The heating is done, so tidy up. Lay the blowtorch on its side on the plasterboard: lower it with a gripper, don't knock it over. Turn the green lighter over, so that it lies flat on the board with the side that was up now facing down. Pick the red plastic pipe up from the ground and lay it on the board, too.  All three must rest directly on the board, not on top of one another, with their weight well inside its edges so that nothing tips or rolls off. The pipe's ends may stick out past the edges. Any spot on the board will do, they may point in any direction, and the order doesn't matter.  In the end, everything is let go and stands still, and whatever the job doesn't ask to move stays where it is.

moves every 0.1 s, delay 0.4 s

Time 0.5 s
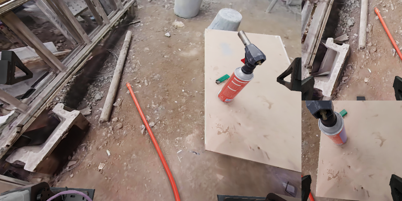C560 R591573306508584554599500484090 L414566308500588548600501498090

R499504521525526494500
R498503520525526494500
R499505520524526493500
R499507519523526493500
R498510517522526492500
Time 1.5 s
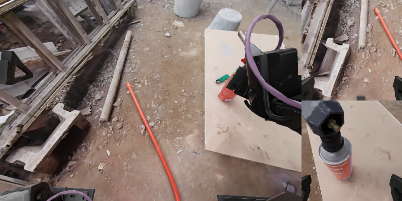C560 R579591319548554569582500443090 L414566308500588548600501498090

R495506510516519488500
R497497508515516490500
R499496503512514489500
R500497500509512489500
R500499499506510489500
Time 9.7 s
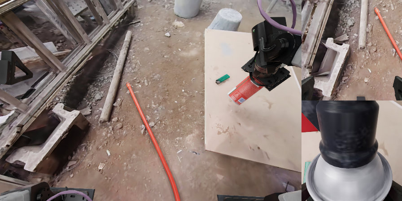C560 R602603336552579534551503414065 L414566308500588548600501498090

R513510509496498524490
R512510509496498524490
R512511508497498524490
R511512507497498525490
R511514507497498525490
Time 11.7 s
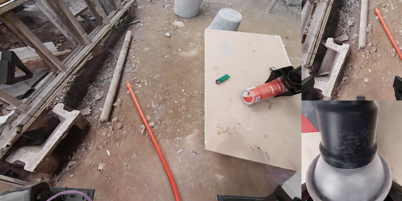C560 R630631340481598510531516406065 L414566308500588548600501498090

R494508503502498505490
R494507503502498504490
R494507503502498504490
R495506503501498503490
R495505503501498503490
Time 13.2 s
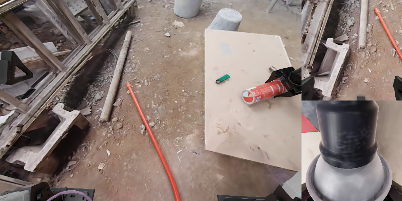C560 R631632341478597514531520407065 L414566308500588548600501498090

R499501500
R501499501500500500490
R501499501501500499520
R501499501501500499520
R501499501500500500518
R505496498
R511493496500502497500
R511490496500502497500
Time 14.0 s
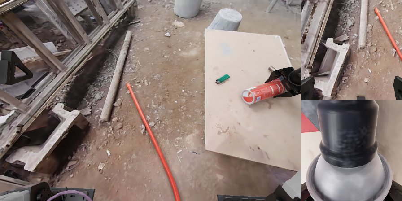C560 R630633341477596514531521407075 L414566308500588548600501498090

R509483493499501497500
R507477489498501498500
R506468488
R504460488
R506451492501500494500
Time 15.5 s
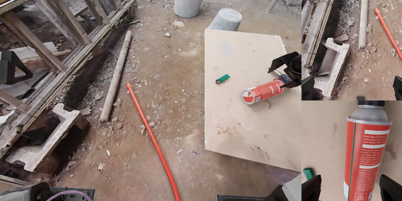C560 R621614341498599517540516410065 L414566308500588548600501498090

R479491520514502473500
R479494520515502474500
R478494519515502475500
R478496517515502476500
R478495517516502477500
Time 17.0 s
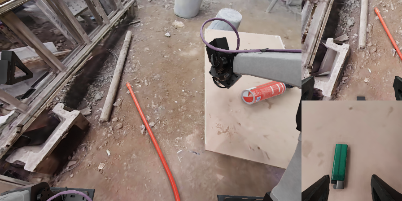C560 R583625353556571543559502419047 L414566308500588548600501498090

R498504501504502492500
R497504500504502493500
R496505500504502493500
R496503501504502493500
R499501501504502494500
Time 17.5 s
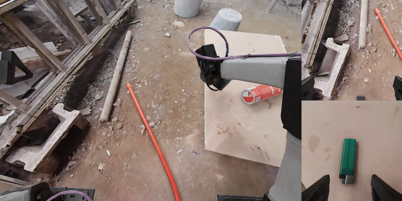C560 R579628354561565546560500420047 L414566308500588548600501498090

R501499501503502495500
R503497501504502496500
R503496501504502496500
R503497501504502496500
R503497500503502496500
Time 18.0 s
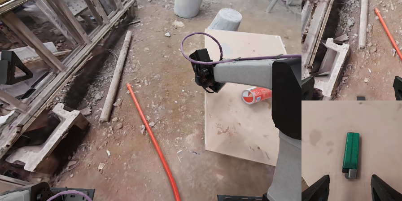C560 R576631354563562546560498420047 L414566308500588548600501498090

R502498499502501497500
R501500498
R501502498
hold
hold
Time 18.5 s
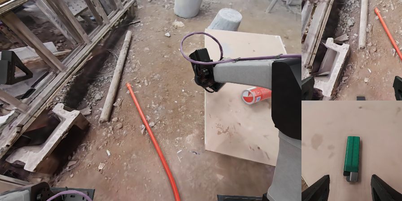C560 R576630355564560547560500420047 L414566308500588548600501498090

hold
R508505505499502500500
R514508510499504500500
R518509514500505500500
R516503513501505500500
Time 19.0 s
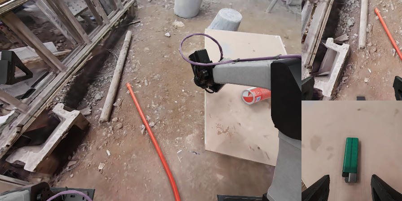C560 R577630355566558548559499419047 L414566308500588548600501498090

R513501510501504500500
R509501509502503501500
R508504508501503501500
R507505507
R506503508502502501500
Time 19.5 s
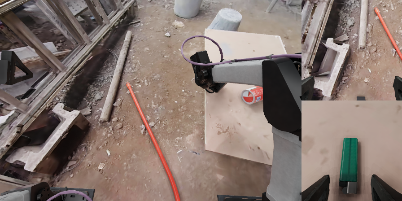C560 R581634357568559544556497417047 L414566308500588548600501498090

R507502508502502501500
R507503509502503501500
R508504508502503501500
R507504506
R507504503
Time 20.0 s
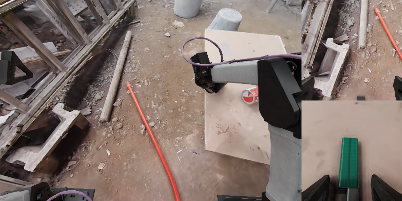C560 R582637358569559543555497417047 L414566308500588548600501498090

R507504503
R507504503
R507504503
R506504502
R505504500
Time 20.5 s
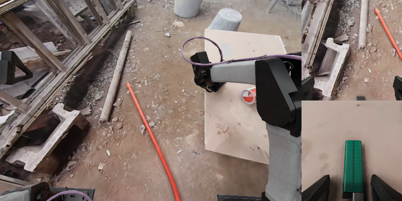C560 R582637359569557544554498416047 L414566308500588548600501498090

R503503499
R501503499
R501503499
R501503499
R500501499
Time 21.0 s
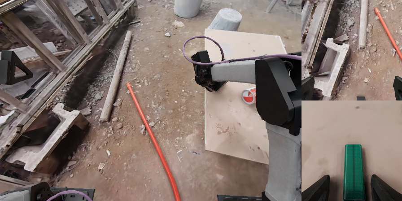C560 R583637360570557543553499415047 L414566308500588548600501498090

R500498500500500500500
R500498500500500500460
R500498500500500500460
R499499499499500500474
R497498499499499499479
R497498499500499499479
R497498500500499500479
R496494496496499501490
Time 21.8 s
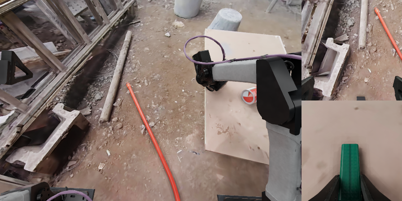C560 R584637361570557543552500414022 L414566308500588548600501498090

R496491491493499503490
R495482487491500508490
R494473485490500513490
R494469476489501519490
R494466469490502523490
R494467465491503525490
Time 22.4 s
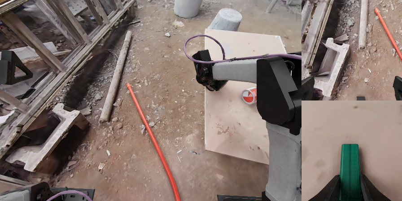C560 R584637360570559541552498415022 L414566308500588548600501498090

R493470463491503526490
R492477459490502526490
R492483455488502525490
R492485455488502525490
R491484456489502526490
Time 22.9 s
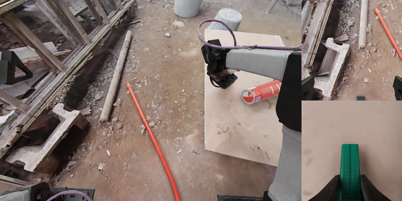C560 R583630351555578529551496414022 L414566308500588548600501498090

R491483457490501526490
R491483457491501526490
R490485459491500526490
R490486459491499526490
R490489460491498526490
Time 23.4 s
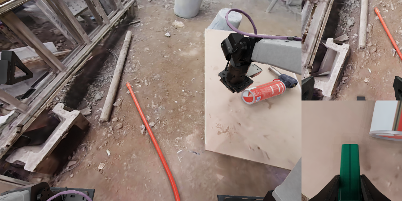C560 R584625336530595512547497412022 L414566308500588548600501498090

R490489460491498526490
R490490461492498525490
R490491461493498525490
R491493461493499525490
R492493463493499524490
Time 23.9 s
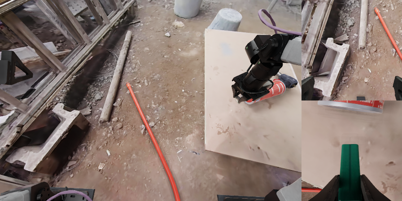C560 R585623322501600498543498410022 L414566308500588548600501498090

R491492474496498518490
R490492476497498516490
R490494477497498515490
R491495476496499515490
R493495479497499513490
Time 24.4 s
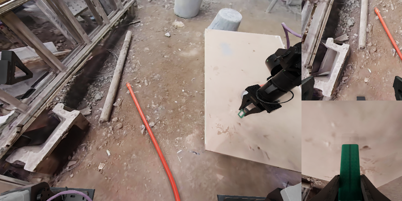C560 R586624308474595486539497408022 L414566308500588548600501498090

R493495482497499512490
R491496484497499511490
R492497484496499510490
R492499483496499510490
R492499483496500510490
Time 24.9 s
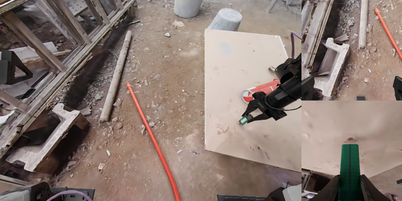C560 R587624302461590482539499408022 L414566308500588548600501498090

R492498485496500509490
R492497488497499507490
R492496491498499506490
R491495492498499505490
R492495492498499505490
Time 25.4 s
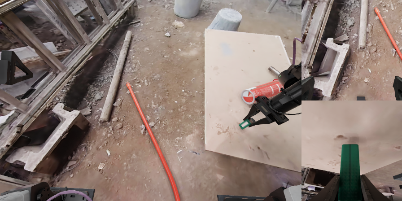C560 R587625298454587480538499408022 L414566308500588548600501498090

R492496492498500505490
R492496492498500504490
R493496494498500504490
R496496496
R498497499
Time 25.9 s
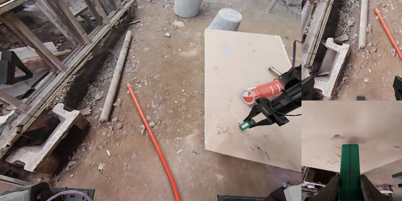C560 R587625298452585479539500408022 L414566308500588548600501498090

R499498500
hold
hold
hold
R501501501
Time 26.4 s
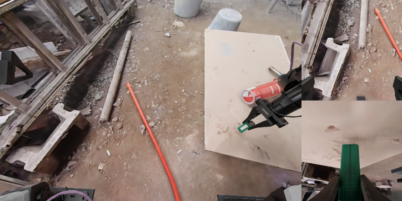C560 R585624296449583477539499408022 L414566308500588548600501498090

R501503501
R501506501
R501509501
R501512501
R501513502
R502515503
R502516504
R502516504
R502516504
R500500500500500500490
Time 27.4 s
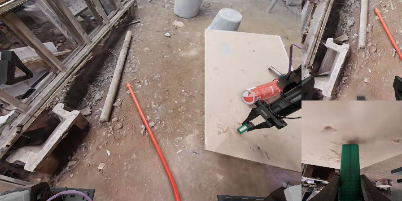C560 R584626295448583477539499408022 L414566308500588548600501498090

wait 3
R500501500500500500534
R500501500500500500534
R500501500500500500527
hold
hold
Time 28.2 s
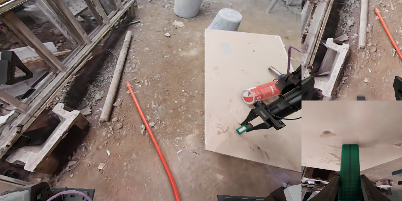C560 R584627295448582477539499408025 L414566308500588548600501498090

hold
R503497500501501495508
R505494500502501490508
R506488501504502483515
R508483504507502478511
R508482507510502474515
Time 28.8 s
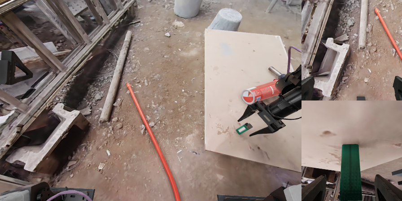C560 R584627295448582477539499408057 L414566308500588548600501498090

R510484507511502473509
R511488508511503472510
R513490509512504472506
R513493511513504471500
R514495512514504471500
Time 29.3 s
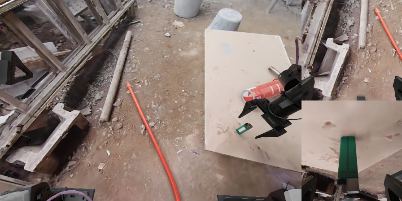C560 R584622294463591482538497408079 L414566308500588548600501498090

R514496513515504471500
R514497514516505471500
R514496514516505471500
R514495515517505471500
R514493516518505471500
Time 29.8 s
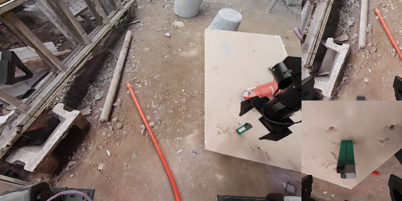C560 R584619293492599493539496408087 L414566308500588548600501498090

R514492515519505471500
R514491516520506471500
R513489516520506472500
R512488516521505472500
R511487516522505472500
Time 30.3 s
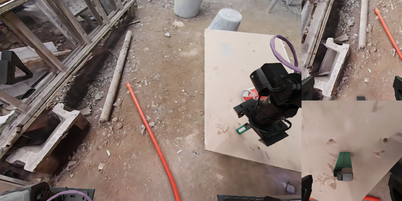C560 R584620292522597504540495408087 L414566308500588548600501498090

R510488515522505473500
R509489516523505473500
R508494515522504474490
R506498513521503475490
R505501513520503476483
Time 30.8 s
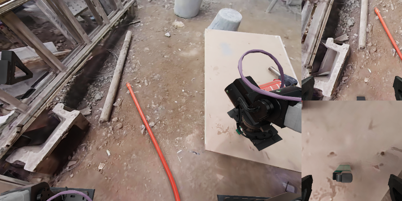C560 R585620292550585517540495408087 L414566308500588548600501498090

R503502513519502479488
R502502512518501482493
R502499511516501486487
R502498510514500489488
R501498510512500491494
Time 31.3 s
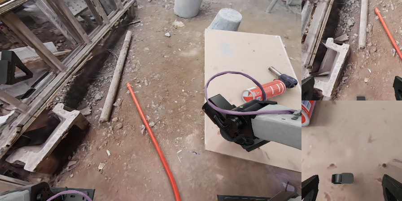C560 R586624293571565527539495408069 L414566308500588548600501498090

R501499509510499491500
R500500508509499491500
R500500508509498492500
R499497508509498494500
R499494509509498495500
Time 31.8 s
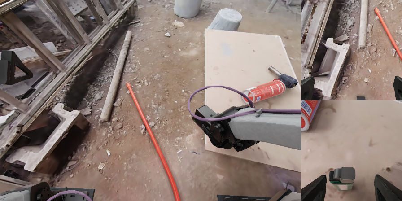C560 R586628293579553530538495408054 L414566308500588548600501498090

R500493508508499496500
R500494508507499496500
R500494508507498496500
R500493508507498496500
R499494507506498497500
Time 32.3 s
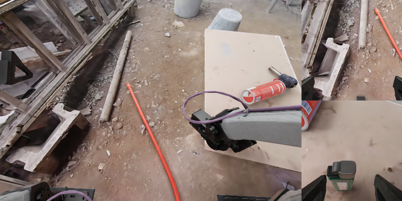C560 R586629293581549531538495408054 L414566308500588548600501498090

R499496504504499498500
R500498502
hold
hold
hold
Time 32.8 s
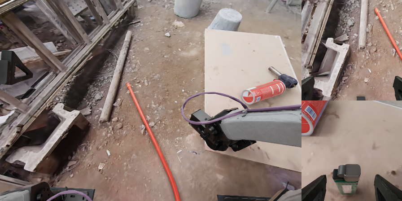C560 R586628295582545534539498408054 L414566308500588548600501498090

hold
R500501499499500501460
R500501499499500501460
R500501499499500500465
R500501499499500500478
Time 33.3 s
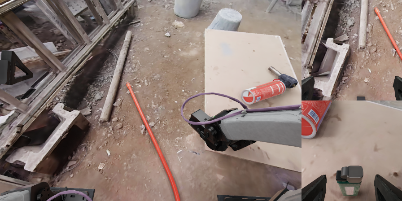C560 R586628295583544535539500408054 L414566308500588548600501498090

R500501499499500500478
R500501499499500500478
R500496497495500502490
R500491494491499505490
R499483494488499510490
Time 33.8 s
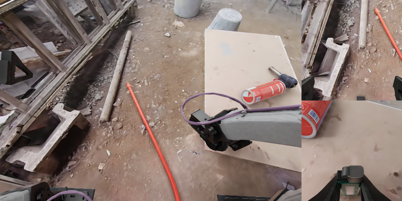C560 R586628295583544536540500408022 L414566308500588548600501498090

R497477495488499515490
R495481497488499519490
R493488499487498523490
R492497499487498524490
R491501499487498525490
R489502499488497526490
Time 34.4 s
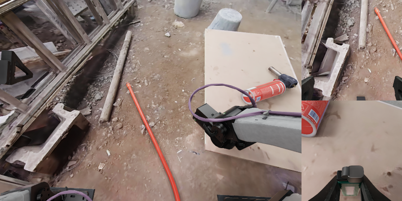C560 R586623294577554533540498409022 L414566308500588548600501498090

R488500500489497526490
R488499501490497527490
R487498502491496527490
R487499502492496527490
R486498503492496527490
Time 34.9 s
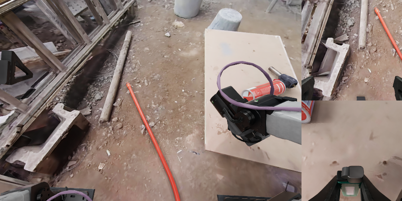C560 R585621293560577523540496408022 L414566308500588548600501498090

R486498504493496527490
R486497505494496527490
R486499504493496527490
R486501504492496527490
R486502504493497527490
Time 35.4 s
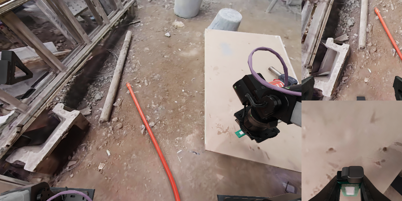C560 R585622292538592512540495408022 L414566308500588548600501498090

R487501504494497527490
R487500504494497527490
R488500505494497527490
R488500506494497527490
R488499505495497526490
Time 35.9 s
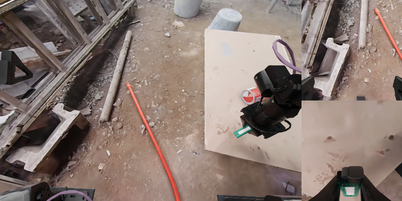C560 R584624292507600499539496408022 L414566308500588548600501498090

R491501506496498525490
R493502508496499524490
R495508508498500519490
R494512508499500514490
R493512506501500510490
